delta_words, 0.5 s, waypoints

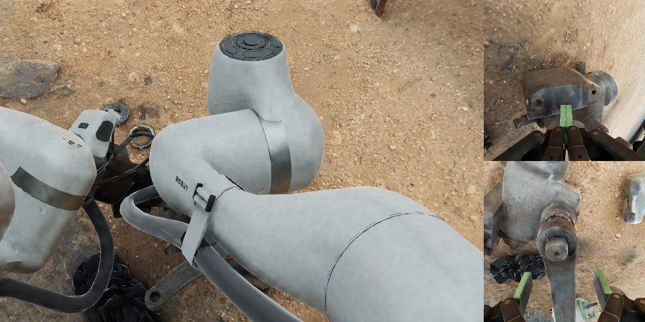R -12 887 343, -6 97 -25, 68 -14 -72, 78. L -112 970 433, 65 76 6, 69 -62 36, 1. Camera 1105, 0 89 46, 100 0 0

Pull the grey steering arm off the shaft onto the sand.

R left 2 down 1 tipaway 0 open 1 L right 5 up 1 away 7 tipaway 1 close 1
